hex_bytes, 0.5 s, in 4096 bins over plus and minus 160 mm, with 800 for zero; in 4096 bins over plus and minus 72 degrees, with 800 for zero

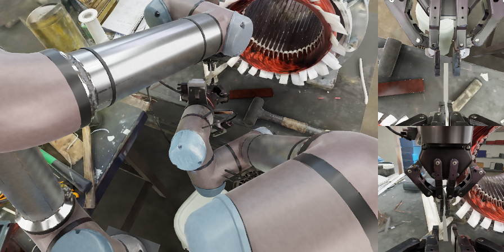R -43 626 500, 14 40 90, 99 0 -15, 20. L -32 624 565, -1 100 -1, -99 0 15, 5. Camera 758, -14 86 49, 99 16 0

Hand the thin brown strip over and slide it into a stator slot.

8047FA800800800802FFC7FB801801800800800FFF
